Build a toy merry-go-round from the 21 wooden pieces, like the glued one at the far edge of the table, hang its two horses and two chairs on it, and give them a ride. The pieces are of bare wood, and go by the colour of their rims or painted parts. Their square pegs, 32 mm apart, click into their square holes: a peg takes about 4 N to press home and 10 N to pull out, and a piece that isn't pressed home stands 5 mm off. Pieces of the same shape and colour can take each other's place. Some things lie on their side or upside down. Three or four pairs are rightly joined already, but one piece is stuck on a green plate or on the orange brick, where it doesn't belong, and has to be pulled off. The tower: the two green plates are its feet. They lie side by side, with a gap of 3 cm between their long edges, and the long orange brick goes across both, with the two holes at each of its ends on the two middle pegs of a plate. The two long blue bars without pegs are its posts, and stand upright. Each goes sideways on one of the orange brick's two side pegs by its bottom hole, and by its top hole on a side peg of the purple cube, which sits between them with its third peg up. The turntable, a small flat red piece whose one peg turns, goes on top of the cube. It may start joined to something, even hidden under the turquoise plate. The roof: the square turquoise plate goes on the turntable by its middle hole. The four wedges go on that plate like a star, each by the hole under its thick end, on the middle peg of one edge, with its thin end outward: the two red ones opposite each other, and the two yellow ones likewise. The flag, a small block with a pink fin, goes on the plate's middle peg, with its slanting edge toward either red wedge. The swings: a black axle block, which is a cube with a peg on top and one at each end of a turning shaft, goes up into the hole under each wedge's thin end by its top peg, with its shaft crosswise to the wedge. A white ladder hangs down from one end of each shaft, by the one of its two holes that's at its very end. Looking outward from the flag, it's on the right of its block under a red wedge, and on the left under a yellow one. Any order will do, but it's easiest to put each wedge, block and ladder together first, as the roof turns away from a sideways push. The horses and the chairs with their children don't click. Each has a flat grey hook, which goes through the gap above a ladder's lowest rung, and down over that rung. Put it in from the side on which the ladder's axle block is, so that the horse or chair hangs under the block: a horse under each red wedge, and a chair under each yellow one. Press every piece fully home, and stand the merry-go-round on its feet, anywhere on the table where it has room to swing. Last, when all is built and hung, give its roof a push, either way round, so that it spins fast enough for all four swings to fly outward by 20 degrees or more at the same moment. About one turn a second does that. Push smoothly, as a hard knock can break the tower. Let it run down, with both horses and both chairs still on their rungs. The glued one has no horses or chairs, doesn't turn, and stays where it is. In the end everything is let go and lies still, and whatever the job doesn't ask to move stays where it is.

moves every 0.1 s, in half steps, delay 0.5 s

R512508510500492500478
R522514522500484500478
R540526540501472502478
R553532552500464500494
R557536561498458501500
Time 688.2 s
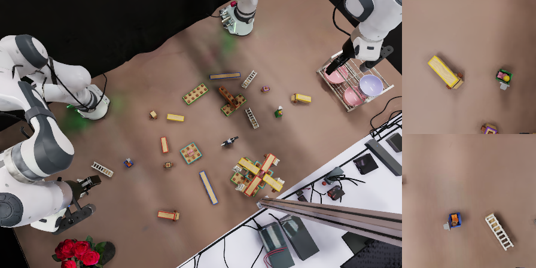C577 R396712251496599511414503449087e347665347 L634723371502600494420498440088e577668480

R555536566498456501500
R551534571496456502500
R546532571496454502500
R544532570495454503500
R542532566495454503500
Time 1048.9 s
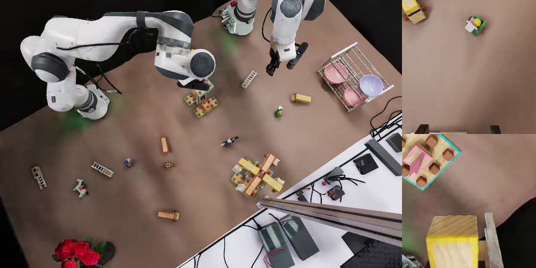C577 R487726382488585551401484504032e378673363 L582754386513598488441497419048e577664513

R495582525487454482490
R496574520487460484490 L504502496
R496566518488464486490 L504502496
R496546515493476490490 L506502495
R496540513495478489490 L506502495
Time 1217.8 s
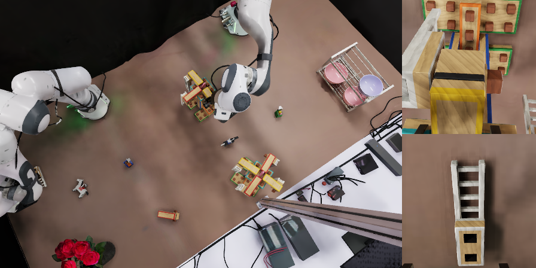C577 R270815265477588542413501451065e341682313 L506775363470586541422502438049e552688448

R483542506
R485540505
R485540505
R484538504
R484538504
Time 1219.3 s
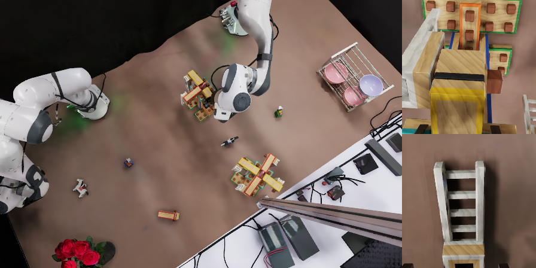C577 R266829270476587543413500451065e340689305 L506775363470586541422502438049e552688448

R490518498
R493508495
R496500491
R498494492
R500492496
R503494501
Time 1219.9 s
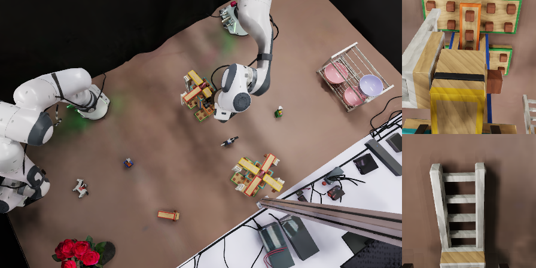C577 R265832271476587543413500452065e340691304 L506775363470586541422502438049e552688448

R503494505
R504496507
R505496506
R504496504
R504496504
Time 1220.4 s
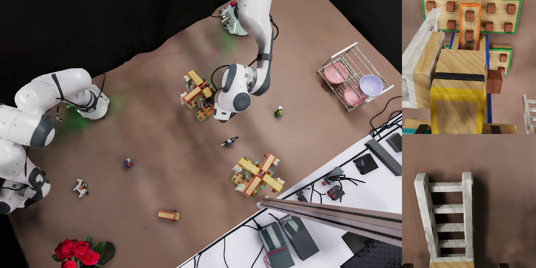C577 R264833269475587543413499451065e340693302 L506775363470586541422502438049e552688448

R504496503
R503496501
R503496501
R503496501
R503496501
R503496501
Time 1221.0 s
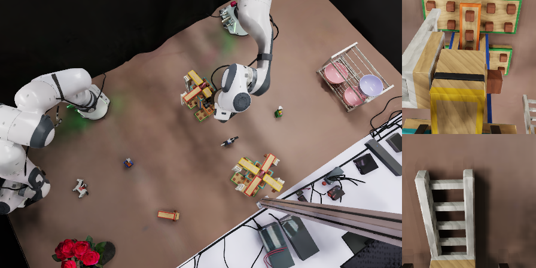C577 R264833270476587544413500451065e340693302 L506775363470586541422502438049e552688448

R503496501
R503496501499500498460
R503498501499500498460
R502498504499500498460
R502500504500500500460
R500502504500500500468
R500502504500500500468
R499502503500500500468
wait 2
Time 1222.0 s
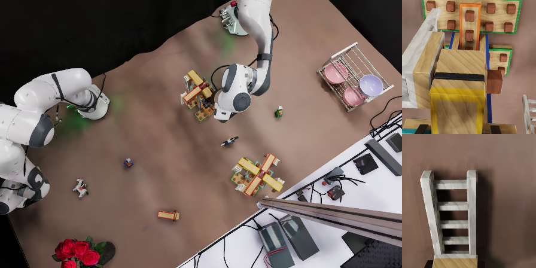C577 R264832270476587543413500451032e340692303 L506775363470586541422502438049e552688448

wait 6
R500482500 L507484492
R500464500 L512468483
R503442501 L518452478
R507422501501498497490 L523446475
R525406505504494494490 L522452478501502502500
R538398510504492491490 L521462480499502503500
R553398516504490489490 L516474487497504504500
R559400520504488489490 L514480493496506504500
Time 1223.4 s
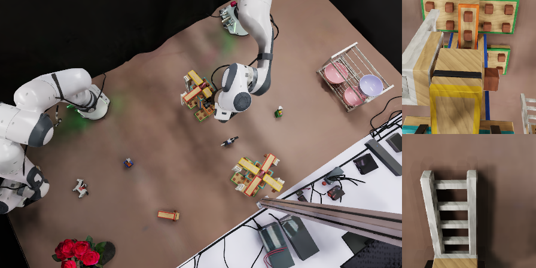C577 R264831270477587543412501452032e339691304 L506773362470586540422502438049e552688448

R556410523504488489490 L511482499494508505500
R557412525504488491490 L513480504495510507500
R557414525504488491490 L513474509493510508500
R554418522504490491490 L514470511493508508500
R555416521503490492490 L514468515491508509517
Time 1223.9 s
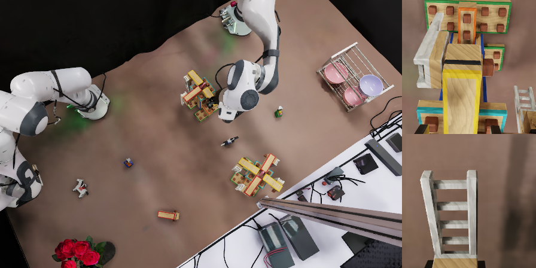C577 R269818271482588544413507451032e339682313 L509764358469587538422499438049e554689447

R554414522503490492490 L514468520491508509517
R551416521504492494490 L512472523491508509516
R551414521502492495490 L510474524491508509500
R551412521502494495490 L510474524490508512500
R548416521501494497490 L507476523490508512500
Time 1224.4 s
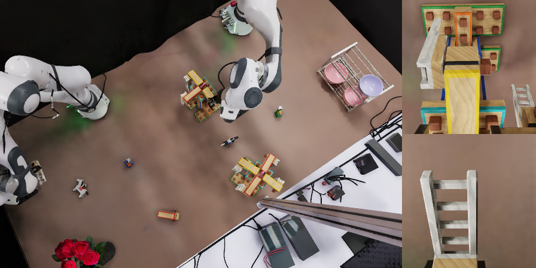C577 R282805276489589545417517446032e337672328 L511761357468588536420495441049e554687448

R550416520501494497490 L507476523488508513500
R552414519501494497490 L505474524489506514500
R549418518502496499490 L504474525489506514500
R549416518502496499490 L507470528489506514500
R549416518502496499490 L508468530487508515500
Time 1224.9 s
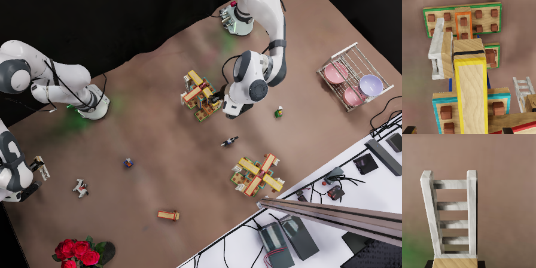C577 R292794279495589546422526442032e333667341 L513756358468588534417491444066e556684452

R547418517500496500490 L508468530487508515500
R548416516500496500490 L508468530487508515500
R551414517502496499490e481500556 L507468532486508516500
R548418516501496497490 L506470530487508515500
R552416514501498497490 L507470532486508516500
